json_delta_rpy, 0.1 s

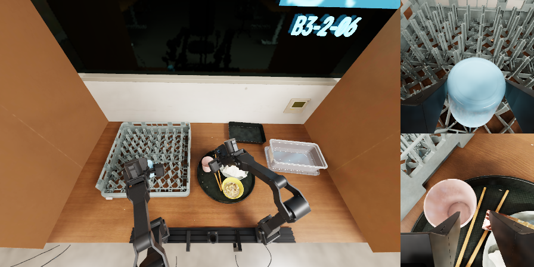R 360 -34 113, 42 45 -79, 61 -78 -12, 33. L 291 343 164, 77 15 -62, 17 -99 -2, 58. Camera -77 79 901, 63 -2 -78, 0 -100 2

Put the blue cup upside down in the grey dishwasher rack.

{"right": {"position": {"x": 1.2, "y": 0.9, "z": -3.0}, "rotation": {"roll": -0.2, "pitch": -0.2, "yaw": -0.5}, "grip": 0.37}, "left": {"position": {"x": -0.1, "y": 0.1, "z": -5.0}, "grip": 0.56}}
